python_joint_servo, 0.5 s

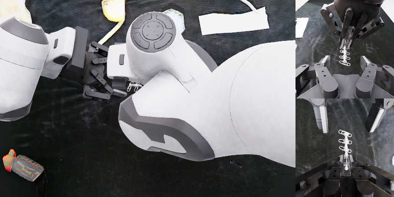R joints 13 12 12 -137 -20 158 -92, 490 -13 115, 20 0 -98, 98 0 20, 10. L joints -13 18 10 -132 -75 118 100, 492 60 128, 0 -82 -57, -100 0 0, 63. Camera 129 -17 870, 39 2 -92, 4 -100 0
right.servo_j([0.225, 0.214, 0.213, -2.393, -0.358, 2.766, -1.599])
right.gripper.move(0.010)
left.servo_j([-0.219, 0.315, 0.171, -2.300, -1.309, 2.065, 1.741])
left.gripper.move(0.063)

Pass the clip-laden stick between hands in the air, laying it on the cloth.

right.gripper.move(0.000)
left.servo_j([-0.228, 0.323, 0.180, -2.296, -1.314, 2.068, 1.747])
